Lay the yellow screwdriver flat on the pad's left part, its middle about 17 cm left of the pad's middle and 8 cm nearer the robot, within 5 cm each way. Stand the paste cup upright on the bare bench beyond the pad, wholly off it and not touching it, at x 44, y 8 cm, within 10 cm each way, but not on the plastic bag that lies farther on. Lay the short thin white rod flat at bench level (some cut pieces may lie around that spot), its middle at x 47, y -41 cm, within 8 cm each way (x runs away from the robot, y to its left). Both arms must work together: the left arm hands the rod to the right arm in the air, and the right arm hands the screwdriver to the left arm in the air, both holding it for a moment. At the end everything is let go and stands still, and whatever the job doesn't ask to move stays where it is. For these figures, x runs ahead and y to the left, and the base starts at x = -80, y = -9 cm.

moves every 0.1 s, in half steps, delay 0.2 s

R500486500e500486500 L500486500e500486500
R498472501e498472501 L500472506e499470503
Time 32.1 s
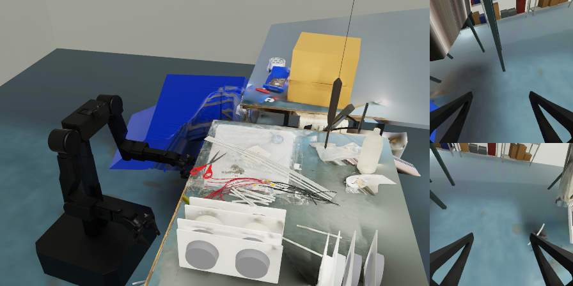C534 R428883592576553462464485408099e315860628 L477882727584552484471517406099e367860769

R498458501e498458501 L500458506e501458502
R498446501e498446501 L501446504e501446502
R498438501e498438501 L501438504e501438502
R498430501e498430501 L501430504e501430502
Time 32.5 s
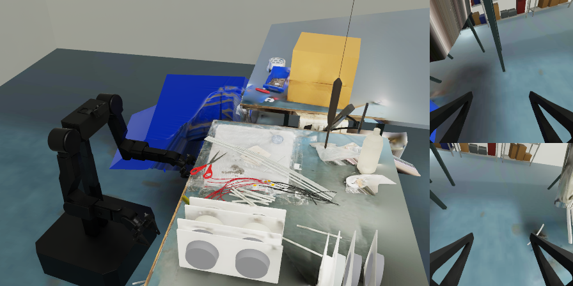C534 R428882592576553462464485408099e315859628 L477881727584552484471517406099e367859769

R500424500e498422501 L499424504e499422503
R500416500e498414501 L501414502e498414501
R502414499e499408503 L503414501e498406501
R503414501e499400504 L503414501e497400499
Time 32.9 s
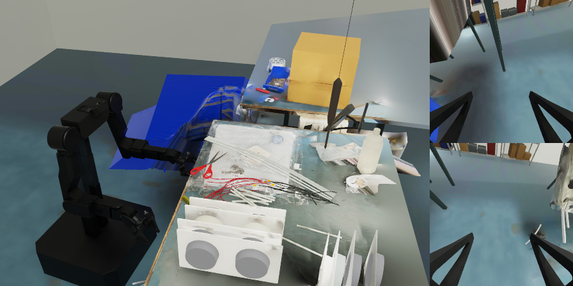C534 R427877592575554461464484408099e315856628 L477876727583553484471517406099e367856770

R503414501e500392506 L502416499e497392497
R504412501e501386508 L502412499e496384495
R504412501e502378510 L502412499e493378492
R506412500e503370514 L504410499e492370490
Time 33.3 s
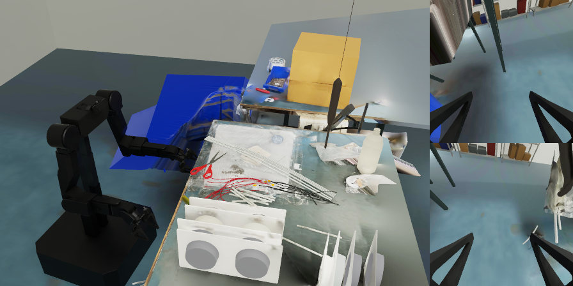C534 R427870592574554461464484408099e315852626 L477870728583553484471517406099e368852771

R504426501e502378516 L504424499e491378488
R504440501e501384519 L506438498e491384486
R503438501e501376519 L506434498e490376484
R501444502e501382519 L504442499e490382484
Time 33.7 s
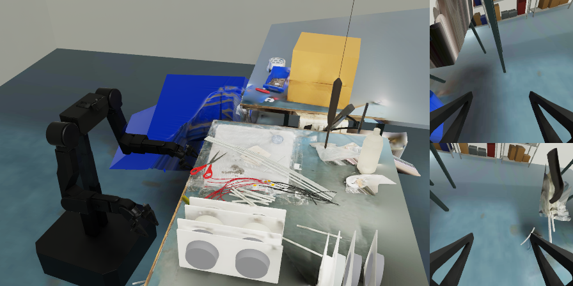C534 R427864592575553461464484408099e315849626 L477864727584552484471517406099e368849772

R503434501e501374519 L504432499e490374484
R501442502e501380519 L504438499e490380484
R503432501e501372519 L504430499e490372484
R503440501e501378519 L504436499e490378484
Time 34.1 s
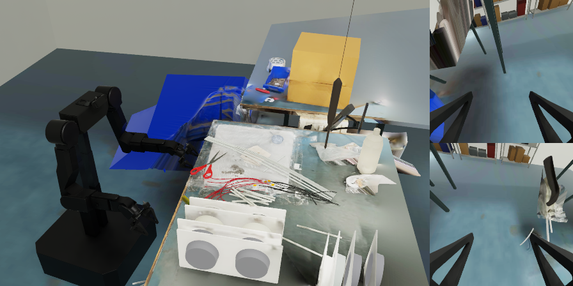C534 R427862592575554461464484408099e315846626 L477862728583553484471517406099e368846772

R502444499e501384519 L506442498e490384484
R503438501e501378521 L506434498e490376484
R500444500e501384521 L504442499e490382484
R502436499e501376521 L504432499e490374484
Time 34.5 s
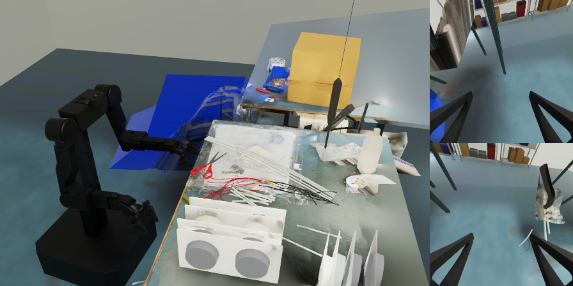C534 R427858592575553461464484408099e315843626 L477858727584552484471517406099e368843772

R502442499e501380521 L504440499e490380484
R502434499e501372521 L504432499e490372484
R502440499e501380521 L504438499e490378484
R502446499e501386521 L504444499e490384484
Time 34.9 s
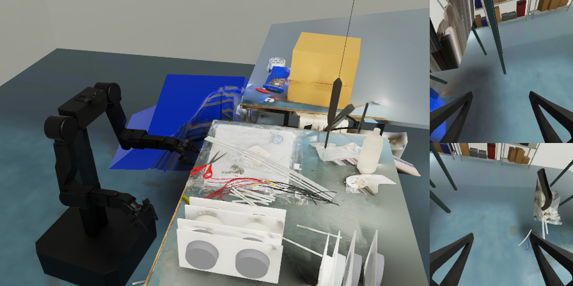C534 R427855592575554461464484408099e315840626 L477855728583553484471517406099e368840772

R502438499e501378521 L504434501e490376484
R500444500e501384521 L504442501e490382484
R502436499e501376521 L504434501e490374484
R502442499e501380521 L504440501e490380484
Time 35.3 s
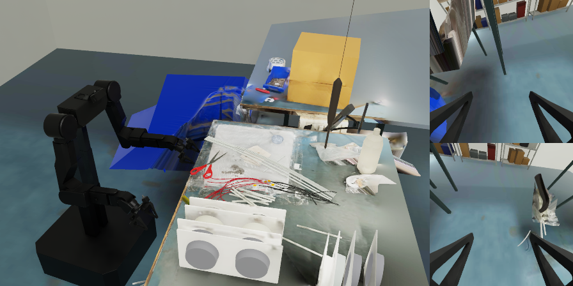C534 R427852592575553461464484408099e315837626 L477852727584553484471517406099e368837772

R502434499e501374521 L504430501e490372484
R502440499e501380521 L504438501e490378484
R502446499e501386521 L506442500e490384484
R502438499e501378521 L504434501e490376484
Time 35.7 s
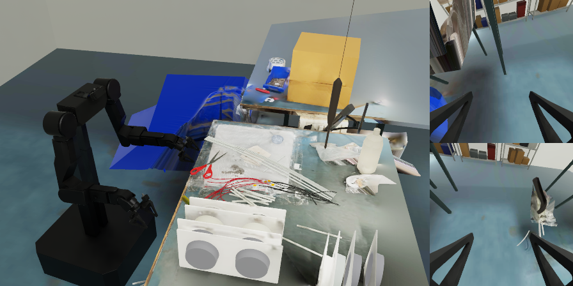C534 R427850592575554461464484408099e315834626 L477849727583553484471517406099e368834772

R500444500e501382521 L504440501e490382484
R502436499e501374521 L504434501e490374484
R502442499e501382521 L504440501e490380484
R502434499e501374521 L504432501e490372484
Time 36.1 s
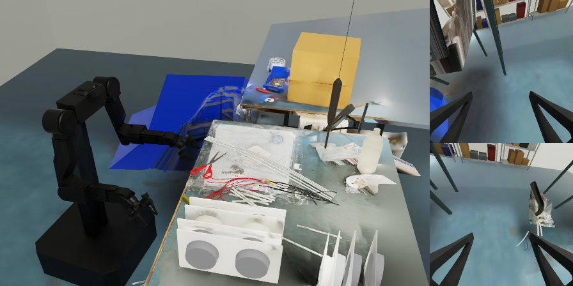C534 R427846592575554461464484408099e315831626 L477846727584553484471517406099e368831772

R502440499e501378521 L504438501e490378484
R502446499e501386521 L504442501e490384484
R502438499e501378521 L504436501e490376484
R500444500e501382521 L504442501e490382484
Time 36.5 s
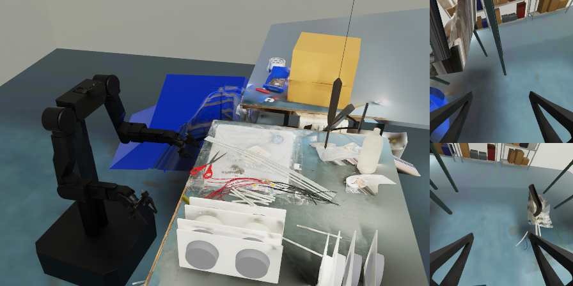C534 R427844592575554461464484408099e315828626 L477843727584553484471517406099e368828772

R502436499e501376521 L504434501e490374484
R502442499e501382521 L504440501e490380484
R502434499e501374521 L504432501e490372484
R502440499e501378521 L504438501e490378484
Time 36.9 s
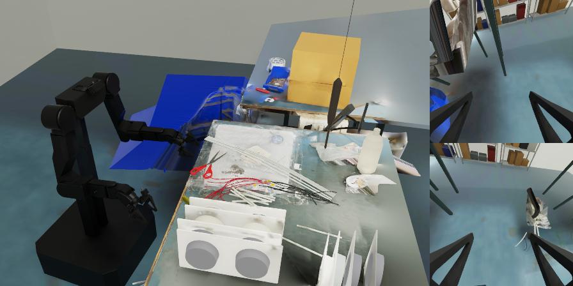C534 R427840592575554461464484408099e315825626 L477840727583553484471517406099e368825772

R502446499e501384521 L504444501e490384484
R502438499e501376521 L504434501e490376484
R500444500e501384521 L504442501e490382484
R502436499e501376521 L504434501e490374484
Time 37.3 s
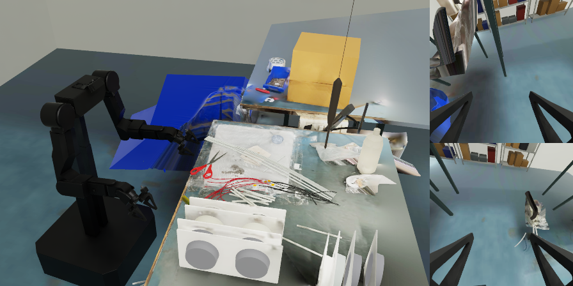C534 R427837592575553461464484408099e315822626 L477837727584553484471517406099e368822772

R502442499e501382521 L504440501e490380484
R502448499e501388521 L504446501e490386484
R502454499e501394521 L504452501e490392484
R500460500e501398521 L503458501e490398484
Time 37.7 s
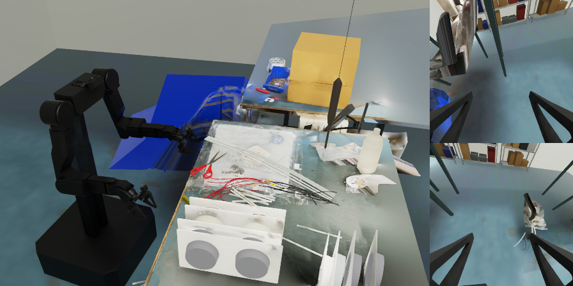C534 R427834592576553461464484408099e315819626 L477834727584552484471517406099e368819772

R498464501e501404519 L501464504e491404486
R499466503e501410519 L502466506e491410488
R499468503e501416519 L501468504e491416488
R499468503e501422519 L499470504e491422488
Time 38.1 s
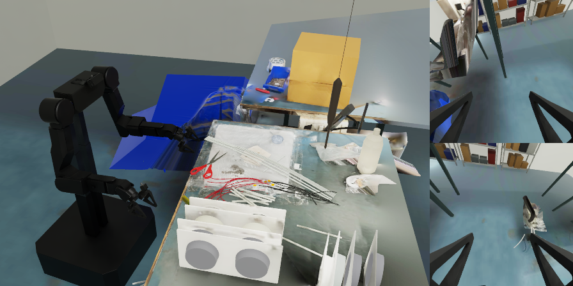C534 R428833591576552461464484408099e315816626 L477832727584551483471517406099e368816771

R498468505e501428519 L499470504e491428488
R498468505e501434519 L500468506e492432490
R497468503e502440516 L501468508e495438493
R497470503e501444515 L499468509e496442495
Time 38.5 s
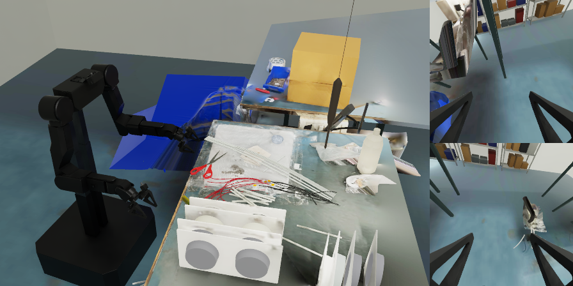C534 R428833591576552462465484408099e315813626 L477832727584551483470517406099e368813771

R497470503e500450511 L498470507e496448495
R495470504e500456511 L500468506e496454495
R498470505e499462509 L500470506e497460497
R497472503e499468509 L501472508e497466499
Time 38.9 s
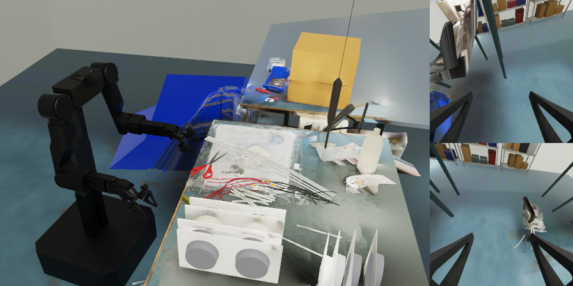C534 R428832591576552462465484408099e316810627 L478831726584551483470517406099e368810770

R498478505e499474509 L499478509e497472499
R498484505e499480509 L501484508e497478499
R498490505 L501490508
R498494505 L500492506
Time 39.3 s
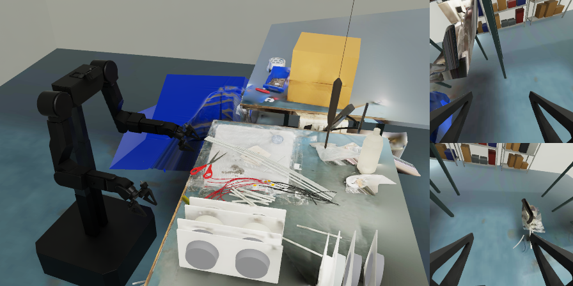C534 R428830591576553462465484408099e316808627 L477829727584551483470517406099e368808770

R498498505 L501496508
R499498504 L503496508
R498498505 L503496508
R498498505 L501498508
R498498505 L501498508
R498498505 L502496506
R498498505 L502496506
R498498505 L502496506
R499500503 L500498506
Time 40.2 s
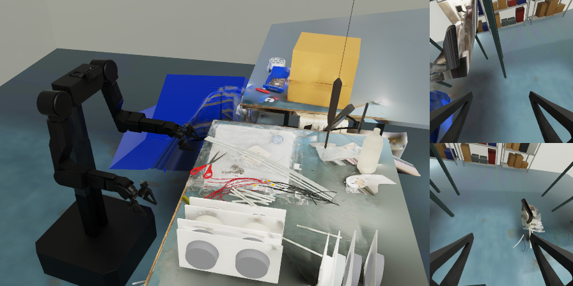C534 R428829591576553462464484408099e316807627 L477829727584552483471517406099e368807770

L500498506
L501496504
L501496504
R494484500501500504460 L499482504501500502500
R490470502504500505460 L495468504502502506500
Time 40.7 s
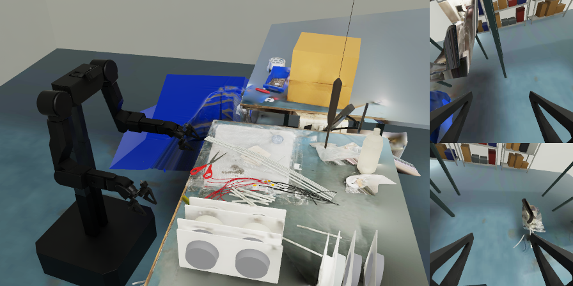C534 R428829592576553462464485408099e316807627 L477829727584552483471517406099e368807770

R487434500504498505460 L495430504500504506500
R480412499508498510460 L493406505499506509500
R474378493508498510471 L497370510499506509500
R471356485506498511486 L498346507499508509500
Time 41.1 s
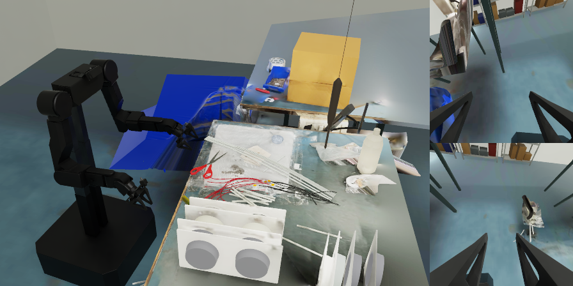C534 R424824594570563466466487407034e316807626 L473824727576562482466515407099e370806771

R477336485505498507500 L499332503498510507500
R479334489505496509500 L494336506499510509500
R475340490506496511500 L494340506499510509500
R474344488505498509500 L492344507502510510500
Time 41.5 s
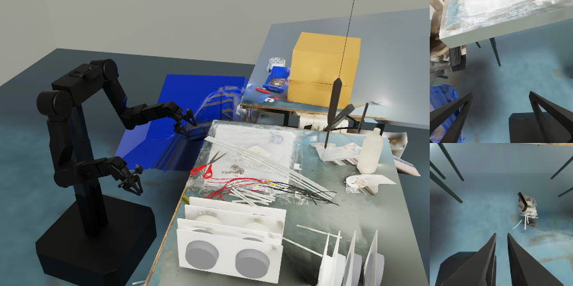C534 R416800595559576474469492405019e319799612 L470799728564574478458509410099e382799778

R468350488497492516500 L492348507502508510500e665260708
R452360490497490527500e498158254 L486360526521512511500e649208699
R452370492496494525500e505206351 L477378513518514515500
R457384486494496519500 L486388509513512506500
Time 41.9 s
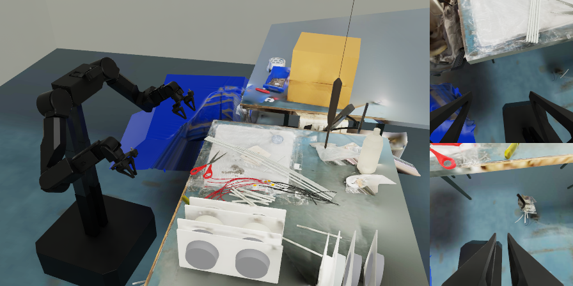C534 R412774595553584485470502405019e321768580 L468772729551582472454499411099e404773796

R471424496498496513500 L480436492503512509500
R481454501502498512500e495410487 L491454503506506506500
R484470497502500510500 L491466505502502506500e507430514
R489466487 L498470505503500501500
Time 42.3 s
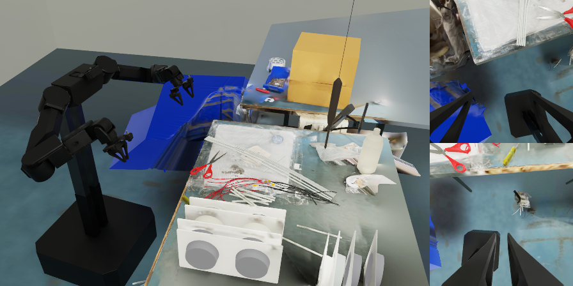C534 R406757595543589488472500404019e322733564 L465756729544586473448500415099e415742808

R486484492501502504500 L493486505504502505500
R487490494 L494488500
R490488491e489468498 L496494501e498468507
R492496495e490474497 L498496505e496474508
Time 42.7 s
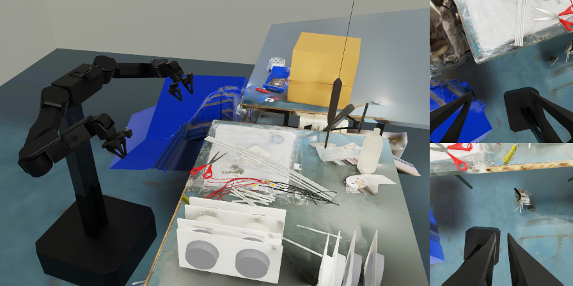C534 R405753594543589487472500404019e322726564 L465751729543586473447500415099e416735809

R490496491 L498498507
R491500493
R493498494
R492498495
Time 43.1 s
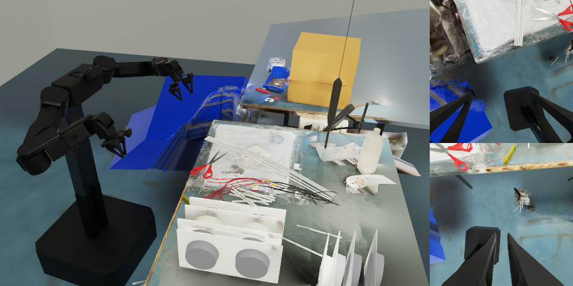C534 R405752594543590488472500404019e321724563 L465751730543586474448500415099e417732810

R492498495
R493498494
R493498492
R493498492
R493498492
R493498492
R493498492
R494498496
hold
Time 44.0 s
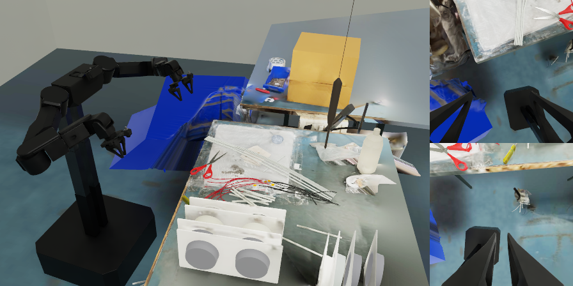C534 R405752594542590487471500404019e321723563 L465751730543586474447500415099e417732810

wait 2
B505499500
B510498501
B514498501
B518497501
B520497501
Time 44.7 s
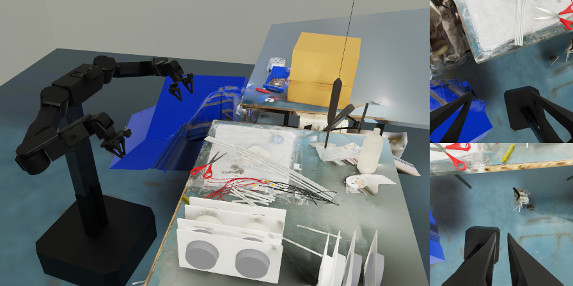C534 R405752593542590487471500404019e322723563 L466751729543586474448500415099e418732810

B521496501
B521496501
B521496502
B521496502
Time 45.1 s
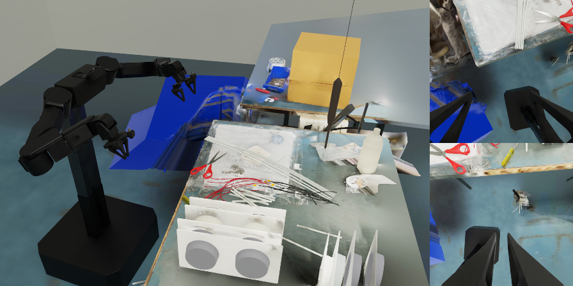C534 R410752591542590487471500404019e326723561 L470751727543586474448500415099e422732808

B521496501
B520496501
B520495502
B520495502
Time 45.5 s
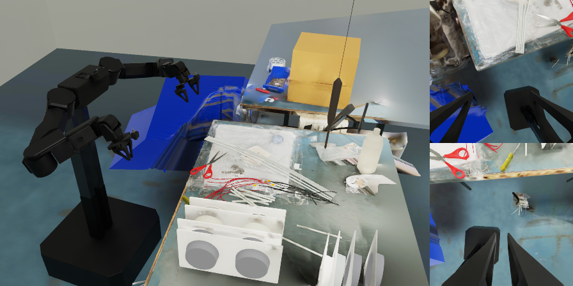C534 R414752589542590487471500404019e331723559 L475751725543586474448500415099e426732805

B520495502
B520496502
B521496502
B521496502
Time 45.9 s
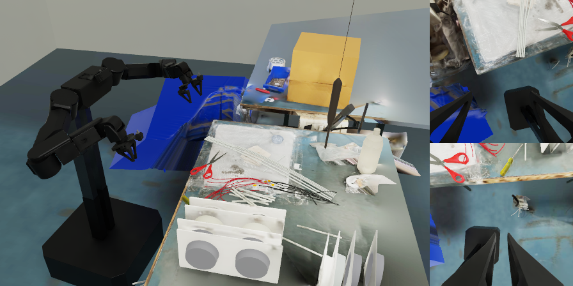C534 R419752587542590487471500404019e336723556 L479751723543586474448500415099e430732803

B521496502
B521496502
B520496502
B520496502
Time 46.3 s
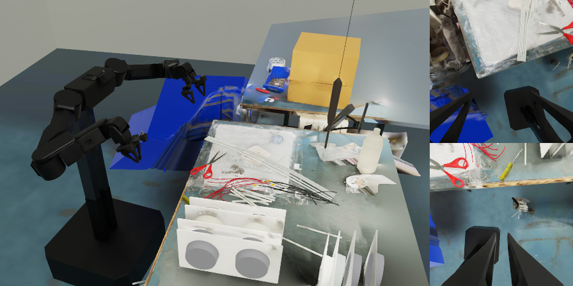C534 R424752585542590487472500404019e341723554 L484751722543586474448500415099e435732801

B520496501
B520496501
B521496502
B521495502
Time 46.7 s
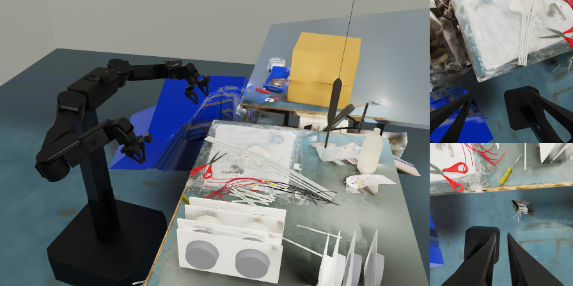C534 R429752583542590487472500404019e345723552 L488751720543587474448500414099e439732800

B521495502
B521495502
B520496502
B520496502
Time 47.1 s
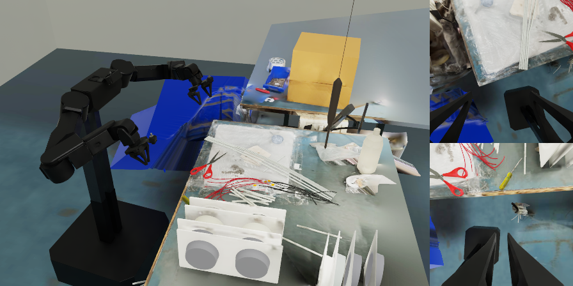C534 R434752581542590488472500404019e350723550 L493751718543587474449500414099e443732798

B520496502
B520496502
B521496502
B521496502
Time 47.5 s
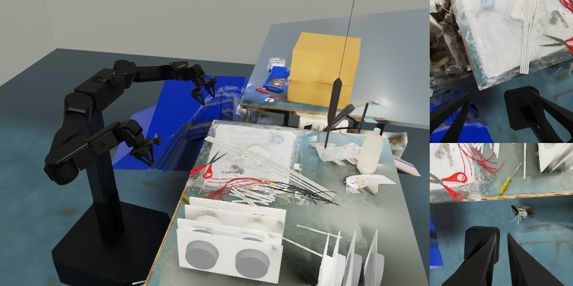C534 R438752579542590488473500404019e355723548 L496751717543587474449500414099e447732796

B521496502
B521496502
B520495502
B520495502
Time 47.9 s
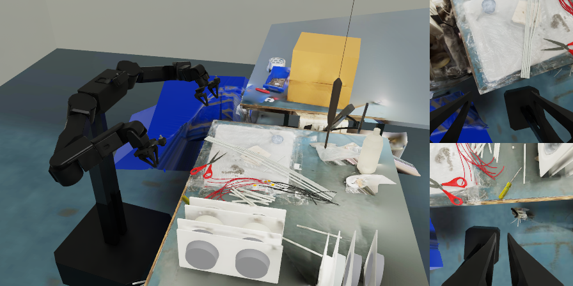C534 R444752577542590488473500404019e360723545 L502751715543587475449500414099e451732794

B520495501
B520496501
B521496502
B521496502
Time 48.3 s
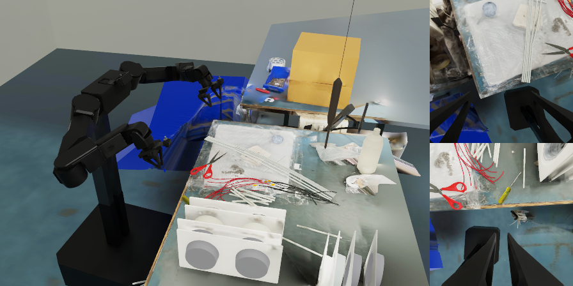C534 R448752575542590488473500404019e365723543 L506751713543587475449500414099e456732792

B521496502
B521496502
B520496502
B520496502
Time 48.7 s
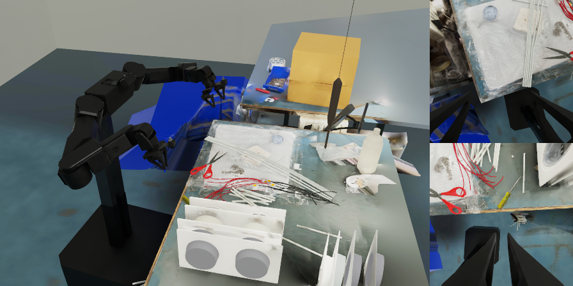C534 R453752573542590488474500404019e370723541 L511751711543587475450500414099e460732790

B520496502
B520495502
B520495502
B521495502
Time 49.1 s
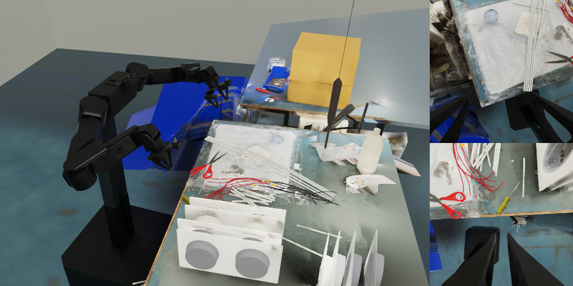C534 R458752572542590488474500403019e375723539 L515751710544587475450500413099e464732788

B521496502
B521496502
B521496501
B520496502
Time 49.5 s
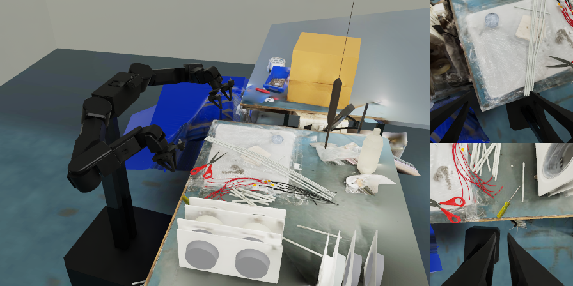C534 R463752570542590488474500403019e380723537 L519751708544587475450500413099e468732786

B520496502
B520496502
B520496502
B520496502
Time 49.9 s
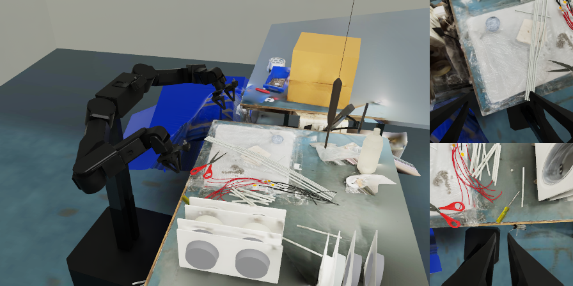C534 R468752568543590489475500403019e386723535 L524751706544587475451500413099e472732785

B520495502
B521495502
B521495501
B521496501
